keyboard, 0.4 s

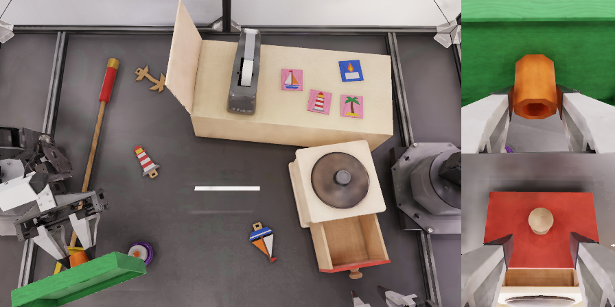R 262 689 -52, -9 85 53, -98 0 -17, 44. L -253 639 8, 36 24 -90, -93 13 -34, 32. Camera 795, 1 95 30, 100 -1 0

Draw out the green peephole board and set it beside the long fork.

L> a30 f54 s57 i5 e13 j6 x19
